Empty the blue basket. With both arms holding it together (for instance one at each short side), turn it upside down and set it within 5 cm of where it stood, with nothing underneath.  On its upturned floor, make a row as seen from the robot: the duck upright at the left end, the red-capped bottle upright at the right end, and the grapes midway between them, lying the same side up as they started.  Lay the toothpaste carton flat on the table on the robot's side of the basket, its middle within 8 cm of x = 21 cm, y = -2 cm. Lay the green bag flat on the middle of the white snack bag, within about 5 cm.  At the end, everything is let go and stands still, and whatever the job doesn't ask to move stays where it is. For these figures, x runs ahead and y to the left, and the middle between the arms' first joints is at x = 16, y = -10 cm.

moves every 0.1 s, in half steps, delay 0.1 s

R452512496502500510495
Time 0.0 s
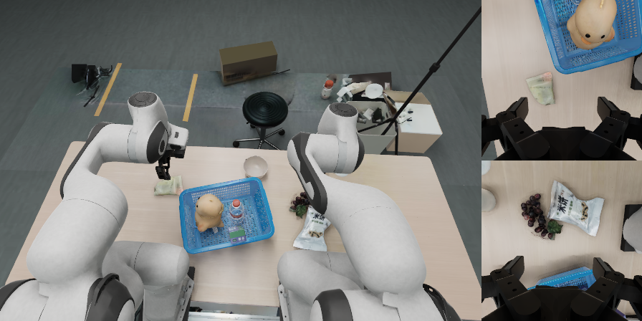C557 R560713365498600494490494401085e551623252 L435708376499600501493501400085e426624258

R402524493503498520495
R357536487505498528492
R335546482507498532500
R331550478507500532493
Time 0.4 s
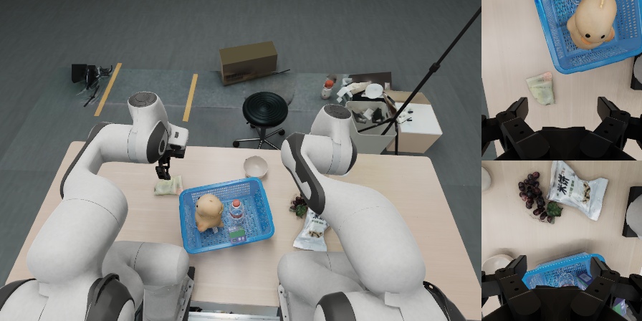C557 R547715365489599495492494400077e553623252 L435708376499600501493501400085e426624258

R335550476507500532500
R339550476507502532492
R339548476507502532495
R341550475505502532492
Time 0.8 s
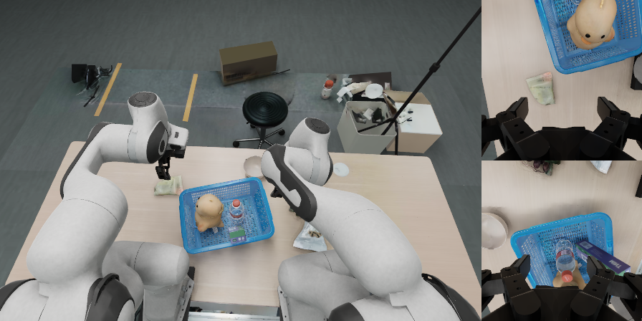C557 R522720363472596499495497400069e558623252 L435708376499600501493501400085e426624258

R341552477505502532495
R361560480503502528494
R379568486501500524500
R424584492501498514500
